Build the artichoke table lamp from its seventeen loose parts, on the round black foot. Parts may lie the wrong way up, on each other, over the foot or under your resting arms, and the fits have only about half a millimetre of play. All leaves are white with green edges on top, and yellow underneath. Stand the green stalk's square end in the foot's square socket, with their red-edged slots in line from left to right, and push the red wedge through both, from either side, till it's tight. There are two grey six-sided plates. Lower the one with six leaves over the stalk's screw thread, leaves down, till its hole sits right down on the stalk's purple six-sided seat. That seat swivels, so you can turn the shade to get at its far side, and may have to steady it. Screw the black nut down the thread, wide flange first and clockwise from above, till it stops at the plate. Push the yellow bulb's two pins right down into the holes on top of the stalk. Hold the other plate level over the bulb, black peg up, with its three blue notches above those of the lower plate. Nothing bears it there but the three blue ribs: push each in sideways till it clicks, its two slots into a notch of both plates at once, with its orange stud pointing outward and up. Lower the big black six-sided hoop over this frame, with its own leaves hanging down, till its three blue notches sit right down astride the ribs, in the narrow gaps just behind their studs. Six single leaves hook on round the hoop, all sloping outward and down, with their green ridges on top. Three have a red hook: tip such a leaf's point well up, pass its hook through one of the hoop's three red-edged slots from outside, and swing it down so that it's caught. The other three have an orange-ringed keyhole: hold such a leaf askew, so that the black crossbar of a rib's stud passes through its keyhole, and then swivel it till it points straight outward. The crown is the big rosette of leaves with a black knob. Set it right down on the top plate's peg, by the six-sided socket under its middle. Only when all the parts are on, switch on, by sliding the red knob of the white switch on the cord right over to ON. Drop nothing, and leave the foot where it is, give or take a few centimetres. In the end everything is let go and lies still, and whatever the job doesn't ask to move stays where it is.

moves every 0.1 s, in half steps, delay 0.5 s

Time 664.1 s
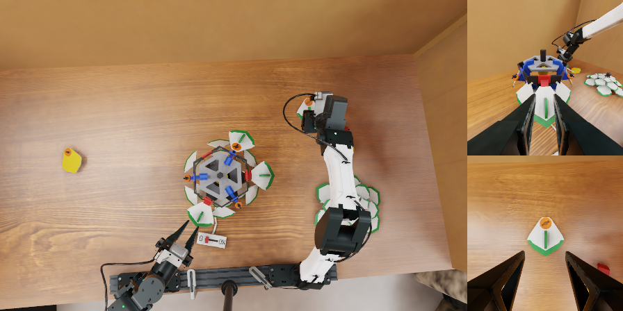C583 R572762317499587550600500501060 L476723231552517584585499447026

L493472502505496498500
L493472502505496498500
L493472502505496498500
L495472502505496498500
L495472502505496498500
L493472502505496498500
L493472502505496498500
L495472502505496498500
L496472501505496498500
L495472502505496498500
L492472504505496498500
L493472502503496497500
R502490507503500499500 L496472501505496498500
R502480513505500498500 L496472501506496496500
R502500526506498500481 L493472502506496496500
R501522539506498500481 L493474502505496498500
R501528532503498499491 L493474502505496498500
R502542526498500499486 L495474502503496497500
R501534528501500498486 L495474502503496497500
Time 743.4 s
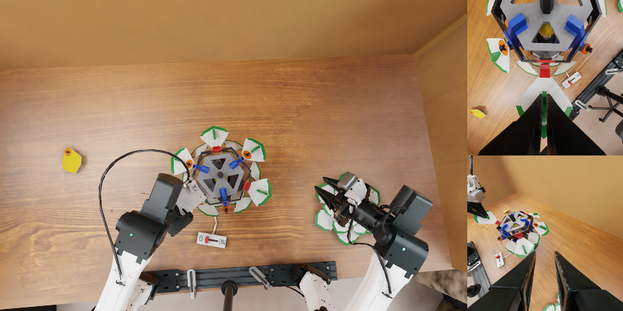C583 R558696258434549557570511571027 L469717243519597516564500423006

L514496507
L512496508
L507498505
hold
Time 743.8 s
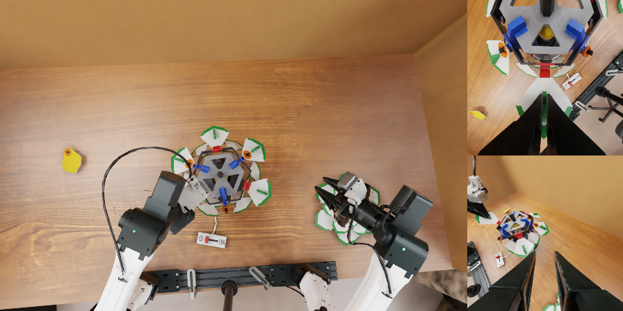C583 R558696258434549557570511571027 L470718244519597516564500423006

hold
hold
L498498499
L494496500503500497496
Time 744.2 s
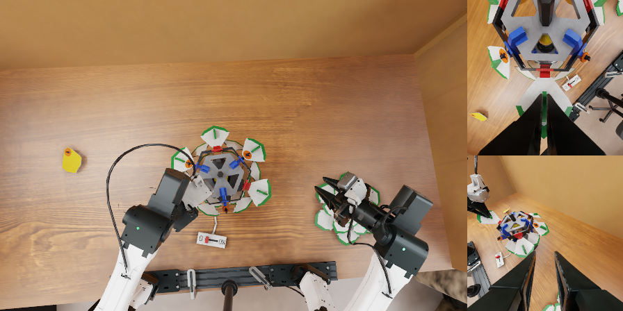C583 R558696258434549557570511571027 L472717246519597516563500423006

L492500499508502488496
L491504495516504478496
L488508487518504472496
L489508482517506470496
L493512478517508470496
L495516479517508470496
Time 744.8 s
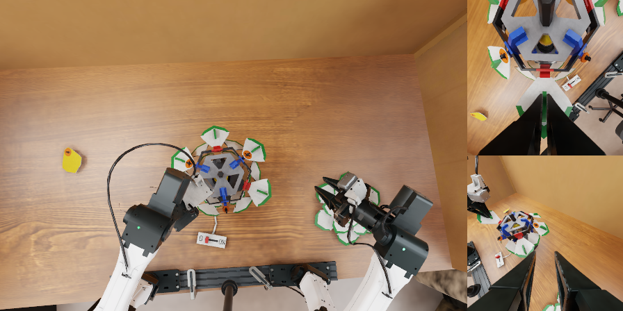C583 R558696258434549557570511571027 L472717246519597516564501423006

L495518477517506470496
L497518478517506468496
L497520478519506469496
L497522478519508471496
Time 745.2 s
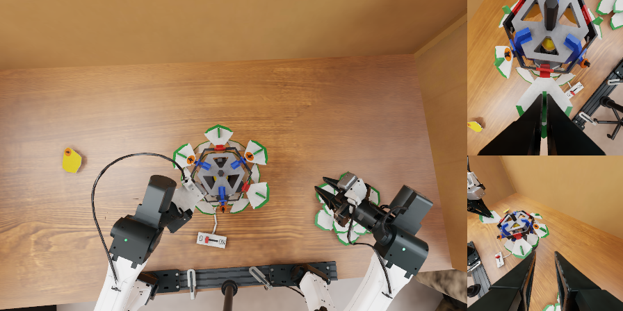C583 R558696258434549557570511571027 L470718247532590529564502423006

L499522478517506470496
L501524479515504469496
L501524479516504467496
L501524479516506467496
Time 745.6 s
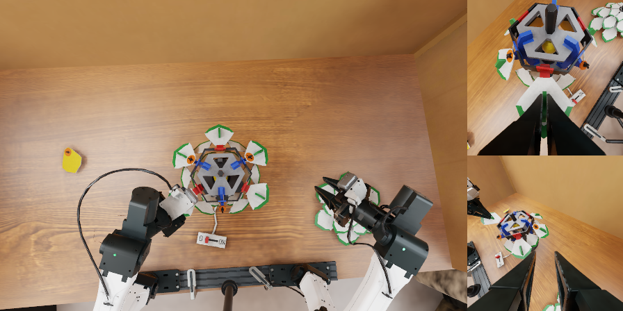C583 R558696258434549557570511571027 L469721246545580540564501423006

L503524480516506467496
L505524480516506467496
L505526480515506469496
L505528479513506469496
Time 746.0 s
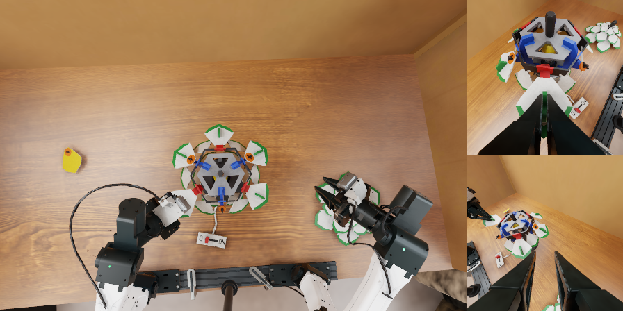C583 R558696258434549557570511571027 L468724245556567549564502424006

L505528479514506467496
L505528479514506467496
L505528479511506468496
L505528479509506469496
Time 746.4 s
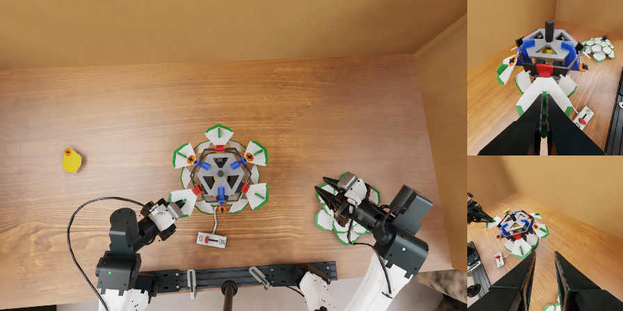C583 R558696258434549557570511571027 L468726245565551556564503423006

L505526479502506475496
L505528479496506480496
L504528482498504482496
L503530484500504483496
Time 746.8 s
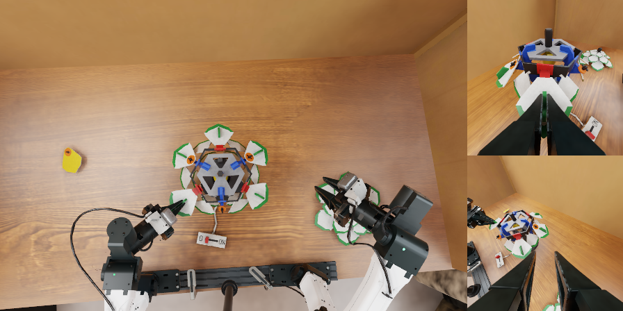C583 R558696258434549557570511571027 L468729245572533562564504423006

L503536484498504482496
L501534485494504487496
L501530485491504490496
L501522485493504495496
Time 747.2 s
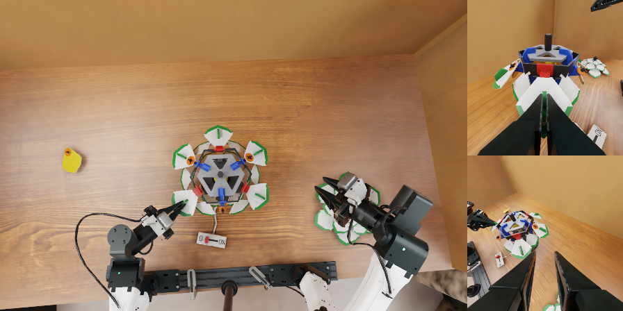C583 R558696258434549557570511571027 L469730245575521563564502423006

L501518485495504496496
L499518485
L499518485
L499518485
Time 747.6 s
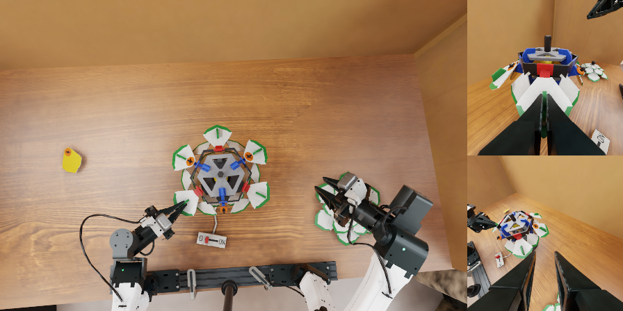C583 R558696258434549557570511571027 L469732245576516563564499423006

L501518485
L500518487
L500518487
L501520485
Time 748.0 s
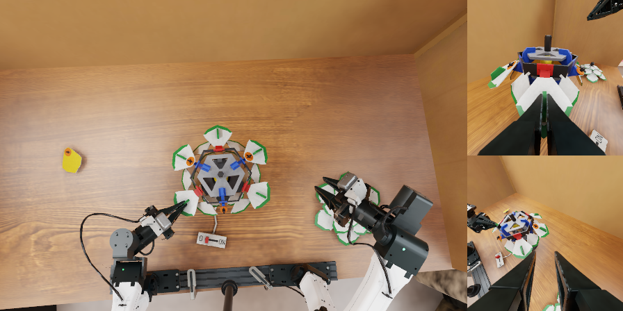C583 R558696258434549557570511571027 L469732245577516562563497423006

L501518485
L501518485
L500518487
L501518485
L501518485
L500518487
L501518485
L501518485
L501518485
L501518485
L501518485
L500514489
L499512491
L500510494
L499510496
L501510496
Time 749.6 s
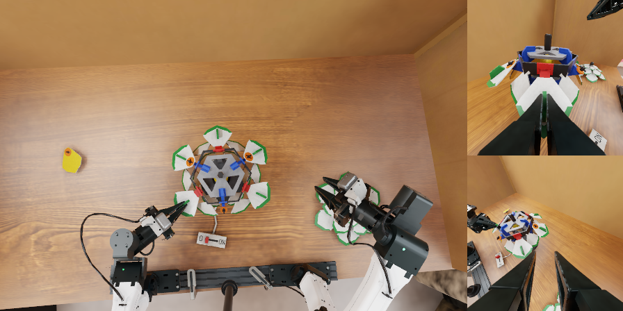C583 R558696258434549557570511571027 L469733244577515562563497422006

L499510496
L499510496
L505508491497494501496
L509504486498488499496
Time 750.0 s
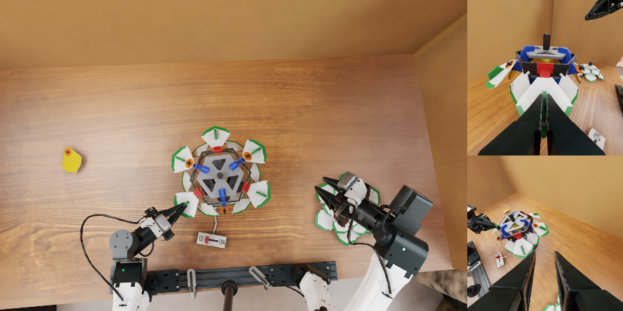C583 R558696258434549557570511571027 L469733243578515561562497422006

L512504485498478499496
L511504487498472499496
L510504491498466499496
L508506494498464499496
L508504496496462499496
L508500496499462497496
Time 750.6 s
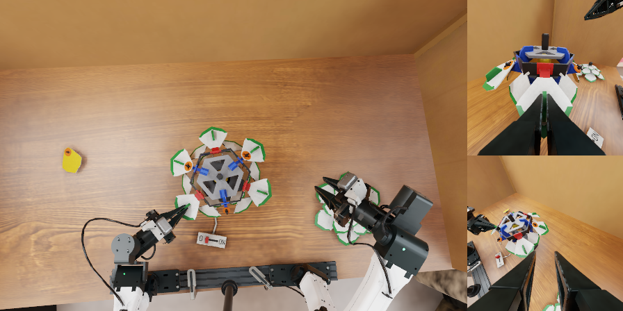C583 R558696258434549557570511571027 L471733240576515564565497424006

L504500499499464497496
L502502501499466497496
L494502504499474497496
L489502507498482499496
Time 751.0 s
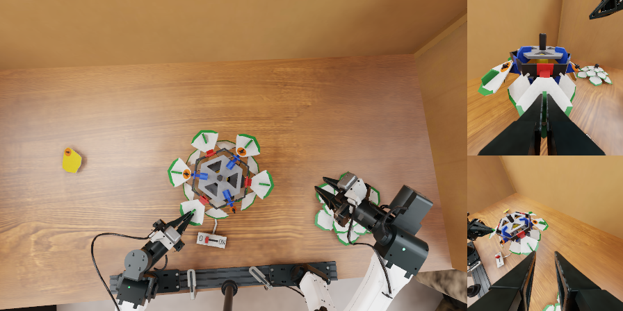C583 R558696258434549557570511571027 L474733237568515572573498432006

L487502508498488499522
L489502507500490500522
L492502506500492500515
L492502504499494502500
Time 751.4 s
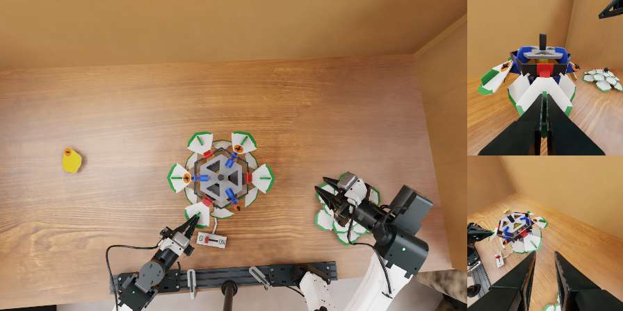C583 R558696258434549557570511571027 L478733235558514580581497442005

L494502504
L494502504
L495500502
L495502502
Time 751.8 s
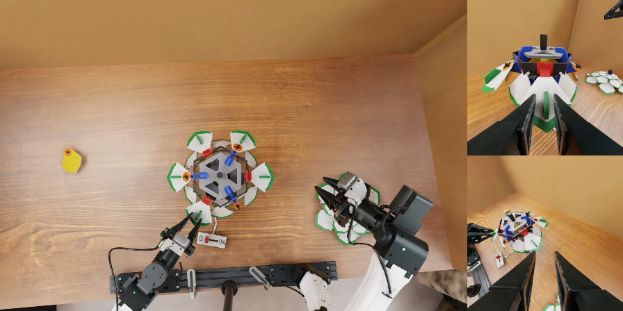C583 R558696258434549557570511571027 L477733235555514582583496445026

L495500502
L495500502
L494490500
L491480497
L487454494503494499500
L486426491506494496500
L485398488511494493500
L484392486511494493500
L486416491509496493500
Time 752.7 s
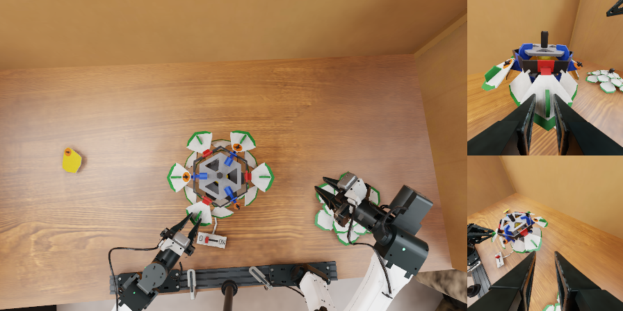C583 R558696258434549557570511571027 L477735235555517582583497445026

L488442498508494494500
L491466501506496496500
L494472500505496498500
L494470500505496498500
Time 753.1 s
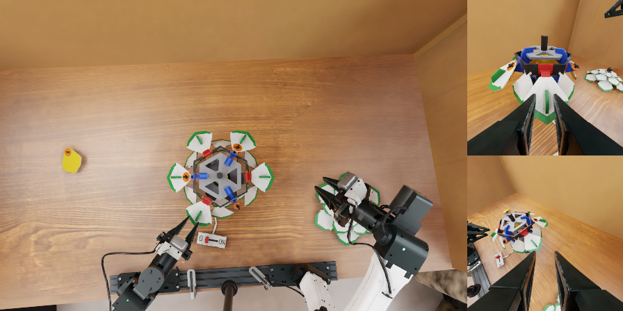C583 R558696258434549557570511571027 L475729233555519582583497445026

L494470500505496498500
L493470502506496496500
L493468502506496496500
L494468500506496496500
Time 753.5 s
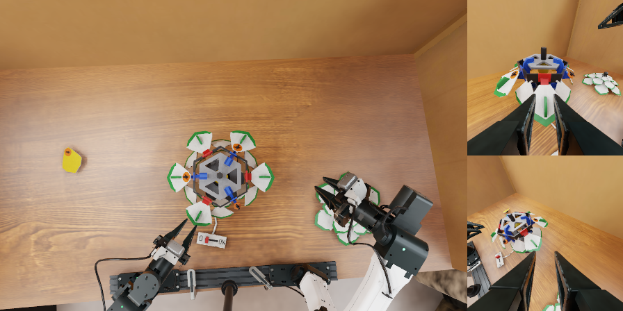C583 R558696258434549557570511571027 L475724231555517582583497445026

L494468500506496496500
L496470501506496496500
L495470502506496496500
L493470502505494498500
L493470502505494498500
L492470504506494496500
L492470504506494496500
L493470502506496496500
L493470502506496496500
L495470502505496498500
L496470501505496498500
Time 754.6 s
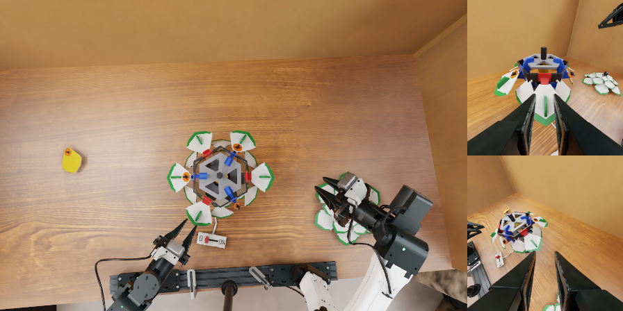C583 R558696258434549557570511571027 L475724231555517582583497445026

L496470501506496496500
L493470502506496496500
L492470504505496498500
L493470502505496498500
L495470502506496496500
L473480516498486506500
L452490530490476516500
L423502551479462529500
L409508561474456538500
L400512569472452543507
L395514571471452547507
L393512571472452550509
L392510566474454550506
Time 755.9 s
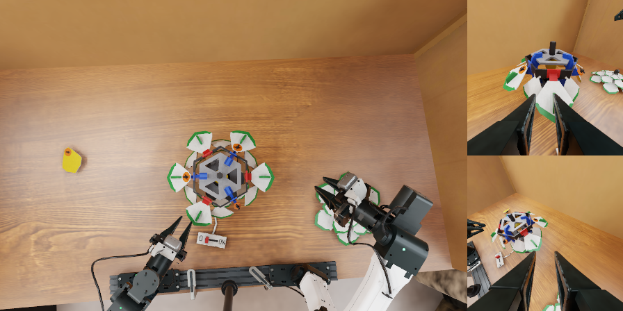C583 R558696258434549557570511571027 L467727235542529586590499456026

L388510567473452552505
L381510569473448554500
L381508569473448554506
L382504565475450555506
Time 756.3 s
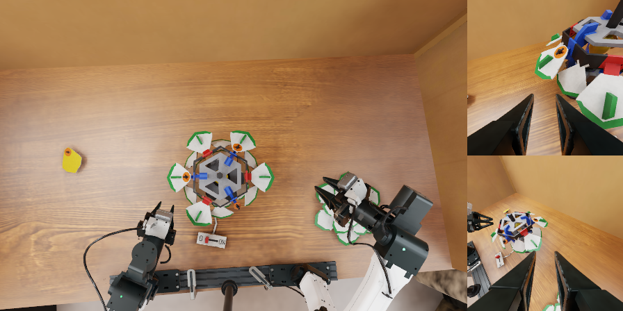C583 R558696258434549557570511571027 L454734245515553583596511476034

L380502566474448557500
L375504567471446560500
L370506569470442562500
L368504568469440563500
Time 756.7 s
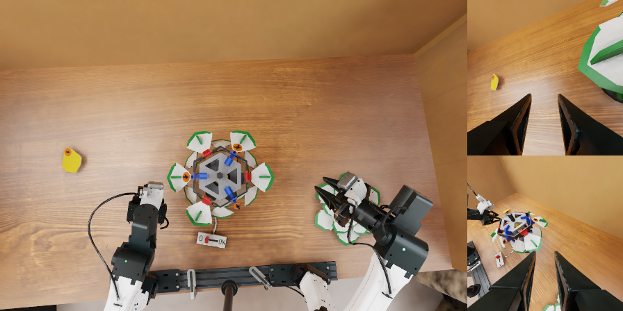C583 R558696258434549557570511571027 L436743256476572566594535496042

L368500570471440564500
L369498573474442567500
L379500562486454559500
L392506549496466549500
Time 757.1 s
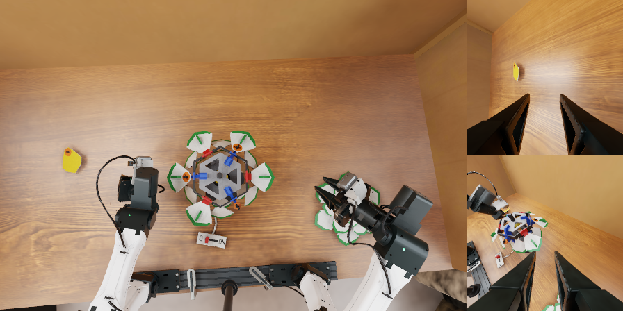C583 R558696258434549557570511571027 L421749265448574543583556505045

L415502525503480535500
L433500517504490525500
L452498509502498518500
L461504501495500515500
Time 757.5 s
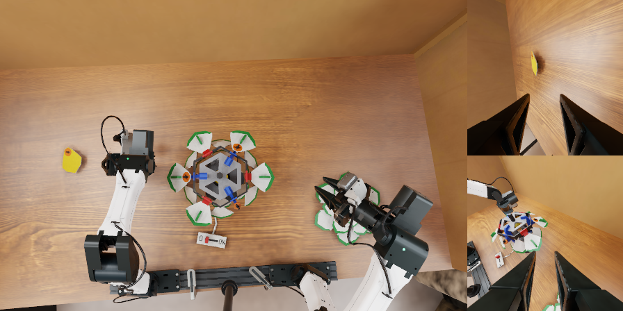C583 R558696258434549557570511571027 L400757277419559503559580509045

L471510492489500513500
L474512489487500512500
L479512488488500511500
L479512488488500511500
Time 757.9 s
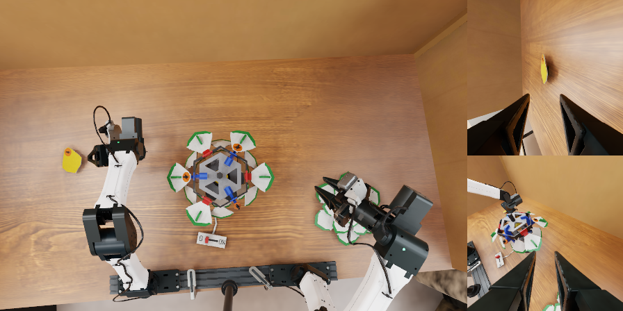C583 R558696258434549557570511571027 L390760281414552497551585516045

L481512489490500511500
L481512489490500511500
L485510488488500511500
L487506489488498511500
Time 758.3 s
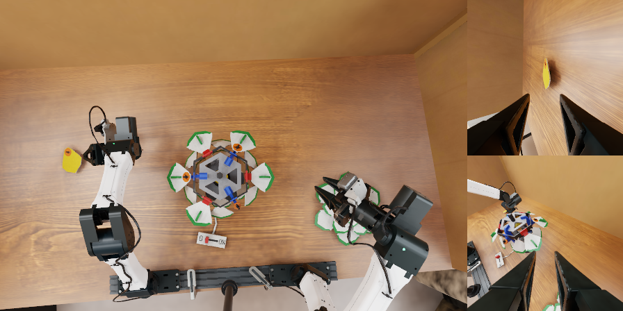C583 R558696258434549557570511571027 L387761281414550498549585517045

L487504489490498511500
L489502490490498509500
L489500490492498510500
L488500492492498510500
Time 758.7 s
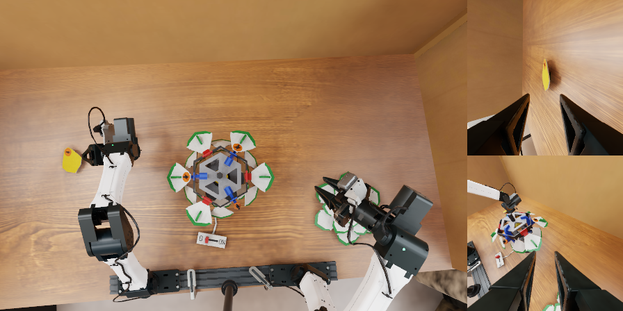C583 R558696258434549557570511571027 L385762281414550499549585517045

L489500490492498510500
L489500490492498510500
L489500490492498510500
L489500490492498510500
